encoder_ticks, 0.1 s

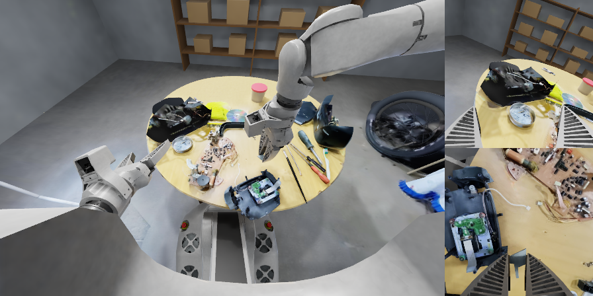R joints 34 -51 -110 -139 34 -67 49, 239 -125 106, 6 3 -100, 97 25 7, 23. L joints 142 -17 -9 -168 -18 32 -10, 213 252 175, 93 -1 -38, 12 -94 33, 119. Base. Head 0 50. Camera -115 23 572, 64 0 -76, 0 -100 0
2430,1463,793,463,2433,1280,2603,23,3661,1857,1948,137,1843,2410,1932,119,0,0,2048,2048,2616

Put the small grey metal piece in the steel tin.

2404,1562,847,525,2446,1273,2590,22,3661,1857,1948,137,1843,2410,1932,119,0,0,2048,2048,2616
